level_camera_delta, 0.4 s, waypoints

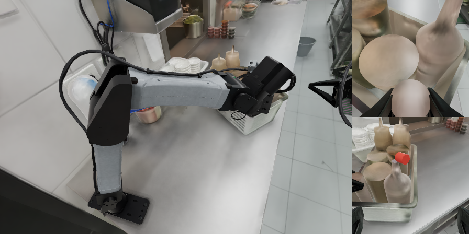R 365 304 379, -46 31 83, 87 -1 49, 98. L 201 379 422, 39 58 72, 88 0 -48, 32. Camera 549, -11 71 69, 99 15 0

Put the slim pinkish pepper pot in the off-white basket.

R500500500500500500500 L499517498501499500468
